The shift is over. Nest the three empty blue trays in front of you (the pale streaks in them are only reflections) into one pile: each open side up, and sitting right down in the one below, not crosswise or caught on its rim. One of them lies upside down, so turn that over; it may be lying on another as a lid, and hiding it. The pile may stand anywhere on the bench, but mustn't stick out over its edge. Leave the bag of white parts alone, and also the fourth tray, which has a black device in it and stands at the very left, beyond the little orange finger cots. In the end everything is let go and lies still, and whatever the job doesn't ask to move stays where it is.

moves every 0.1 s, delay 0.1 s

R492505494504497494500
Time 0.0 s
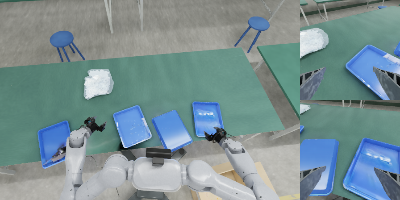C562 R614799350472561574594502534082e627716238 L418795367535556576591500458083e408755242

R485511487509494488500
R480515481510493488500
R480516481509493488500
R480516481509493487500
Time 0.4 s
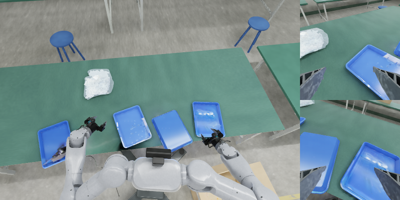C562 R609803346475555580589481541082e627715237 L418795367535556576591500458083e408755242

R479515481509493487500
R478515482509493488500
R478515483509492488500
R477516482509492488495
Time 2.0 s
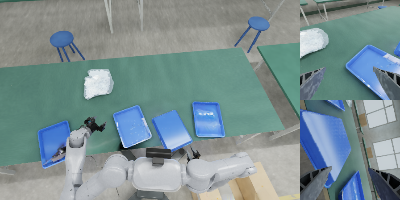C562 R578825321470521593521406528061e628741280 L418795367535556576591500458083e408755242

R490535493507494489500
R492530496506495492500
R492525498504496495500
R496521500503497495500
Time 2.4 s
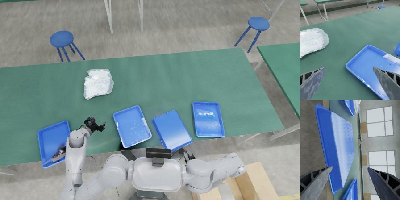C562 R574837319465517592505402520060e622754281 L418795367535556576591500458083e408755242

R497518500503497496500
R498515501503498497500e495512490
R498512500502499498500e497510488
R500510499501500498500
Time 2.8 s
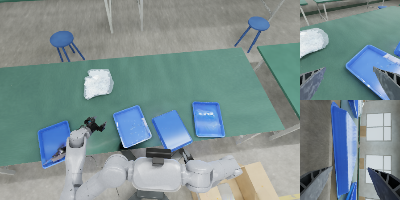C562 R573843320463515592499401515060e619760279 L418795367535556576591500458083e408755242

R499508499
R498507500501499499500
R499506500e500503489
R499505501501499499500e501503486
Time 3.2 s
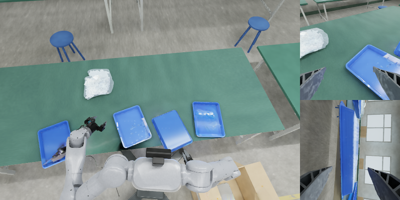C562 R573846320462514592497401514060e618763277 L418795367535556576591500458083e408755242

R504505499
R503505498500500498500
R500503499
hold
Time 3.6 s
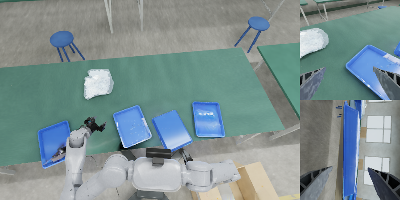C562 R573848320462514591495401513060e618764274 L418795367535556576591500458083e408755242

hold
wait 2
R495502513
R489504525
R487502530
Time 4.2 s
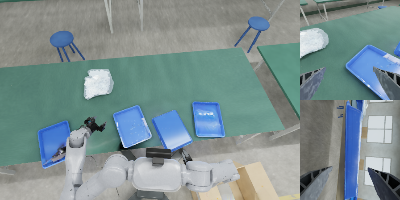C562 R572849323462515591494401514060e617764275 L418795367535556576591500458083e408755242

R488502527
R491501521e498503499
R493500517e499503496
R499501507500500500494
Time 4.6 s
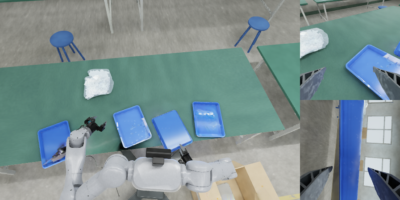C562 R567850334462514591495401513060e615766277 L418795367535556576591500458083e408755242

R501500501500500500494
R500500500500500500488
R500500500500500500488
R500500500500500501488
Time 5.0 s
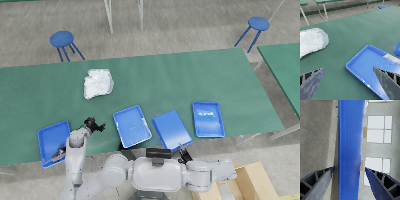C562 R567851334462514591494401513048e615766277 L418795367535556576591500458083e408755242

R500500500500500501488
R500499500500500500488
R500499500500500500488
R500500500500500500488
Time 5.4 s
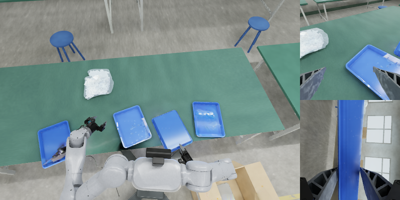C562 R567850334462514591495401513032e615766277 L418795367535556576591500458083e408755242

R500500500500500500494
R500500500500500500494
R498485506500500500494
R495469512500500500504
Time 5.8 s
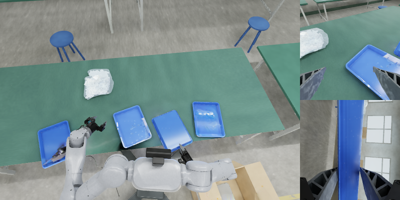C562 R566849334462515591495401514032e617764277 L418795367535556576591500458083e408755242

R493458522
R493455528
R490453534502500500504
R488452537
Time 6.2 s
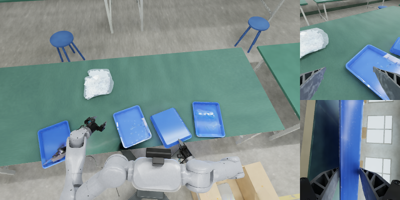C562 R563835342461516591494401515029e622756278 L418795367535556576591500458083e408755242

R500500500500500500504
R500500500
R497502499497500499504
R497489508
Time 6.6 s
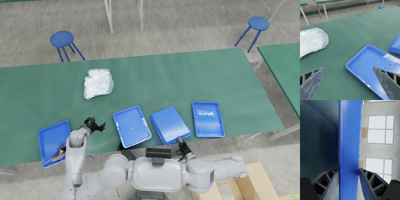C562 R561831346461517591494401516026e624752279 L418795367535556576591500458083e408755242

R501497502
R501498501
R501498501
R499490507
R497483513
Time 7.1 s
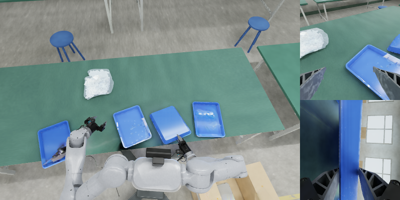C562 R560829348462517591494401516026e625750279 L418795367535556576591500458083e408755242

R496477517503500500500
R496474518503500500500
R495475518
R495474519503500500504
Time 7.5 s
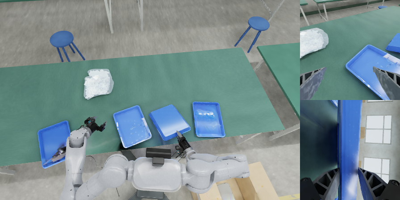C562 R559821354462515591494401514024e626747279 L418795367535556576591500458083e408755242

R497483512
R499493505
R500499500500500500504
hold
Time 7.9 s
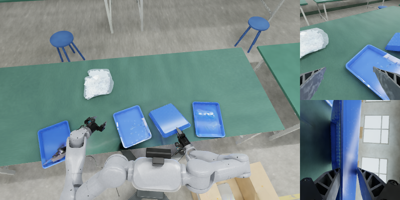C562 R558816358462513591494401512022e627745280 L418795367535556576591500458083e408755242

R494482513500500500490
R488464526500500501490
R486450534502500502490
R486448534504500501480
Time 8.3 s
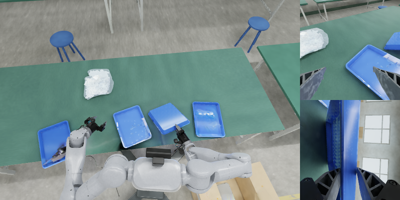C562 R554808364462514591495401513020e628742280 L418795367535556576591500458083e408755242

R486450535504500501482
R485453537503500501484
R484454539502500501486
R481455539502499501488
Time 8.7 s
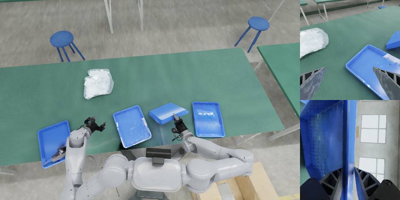C562 R549788380462512592495401512013e628737284 L418795367535556576591500458083e408755242

R482447533503499501489
R484443528501499501489
R490462515
R495481506
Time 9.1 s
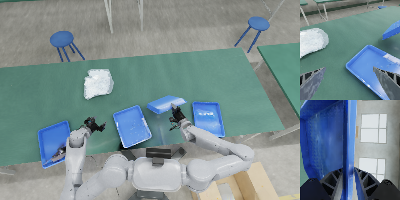C562 R544772390462512592496401511013e627735288 L418795367535556576591500458083e408755242

R498498500
R498499500
R498499500
R498499500
R498499500
hold
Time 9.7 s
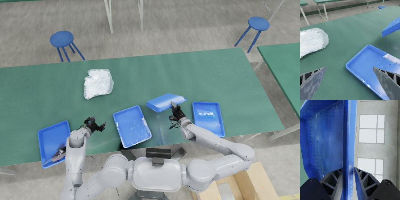C562 R544770391461511592496401510013e627734289 L418795367535556576591500458083e408755242

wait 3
R499499500e500501501
R496498501500500503490e499503502
R492497502498501507490e497506505
R487497503496501510490e495509507
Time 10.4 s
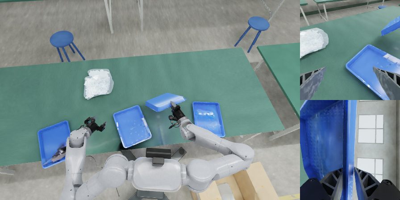C562 R542769391461510592500401511013e627735289 L418795367535556576591500458083e408755242

R483495504496501513490e493513508
R481494504495501516490e492517509
R479495505493502519490e490520509
R479494506492503522490e488524509
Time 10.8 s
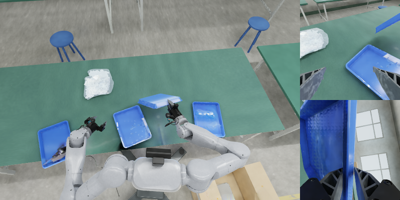C562 R536767393461508592520404517013e624740292 L418795367535556576591500458083e408755242

R479495506491504525490e486527508
R482496507489505528490e484530506
R485498507487506530490e482532503
R490501508486508531490e480535500
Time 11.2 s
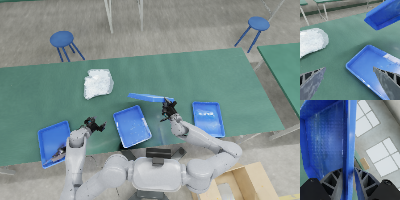C562 R530764397466508594556422527013e618751295 L418795367535556576591500458083e408755242

R495506507484510532490e478536496
R500512507482511534490e476537492
R505518506480512534490e474537487
R510526504479514534490e473537483
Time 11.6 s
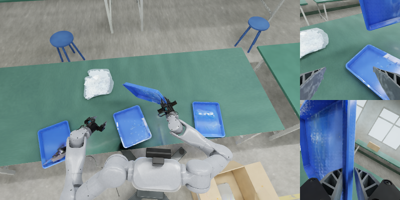C562 R530767400475516595589464529013e610765293 L418795367535556576591500458083e408755242

R514533500478515535490e472535479
R516540495476515534490e472533475
R518545491476516533490e471530472
R518549486476516532490e471527469
